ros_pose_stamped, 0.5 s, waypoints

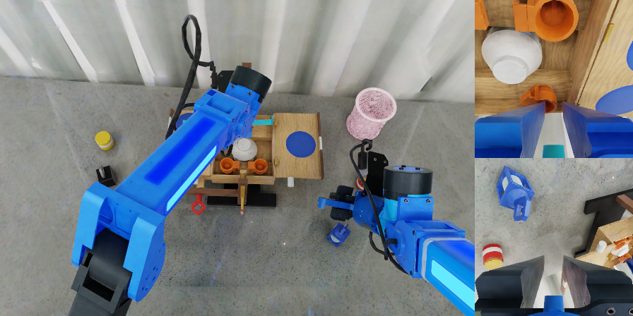R 386 -193 110, 53 30 -79, 3 93 37, 23. L 554 26 100, 49 9 -86, -6 100 7, 19. Camera 145 4 802, 42 0 -91, 1 -100 1
right_pose: {position: {x: 0.3859, y: -0.1929, z: 0.1103}, orientation: {x: 0.068, y: 0.944, z: 0.177, w: 0.269}}
right_gripper: {position: 0.0235}
left_pose: {position: {x: 0.5537, y: 0.0259, z: 0.0999}, orientation: {x: -0.022, y: 0.965, z: 0.043, w: 0.257}}
left_gripper: {position: 0.0194}

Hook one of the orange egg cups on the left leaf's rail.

right_pose: {position: {x: 0.3857, y: -0.1929, z: 0.1101}, orientation: {x: 0.068, y: 0.944, z: 0.177, w: 0.269}}
right_gripper: {position: 0.0244}
left_pose: {position: {x: 0.5547, y: 0.0263, z: 0.1000}, orientation: {x: -0.023, y: 0.965, z: 0.041, w: 0.258}}
left_gripper: {position: 0.0000}
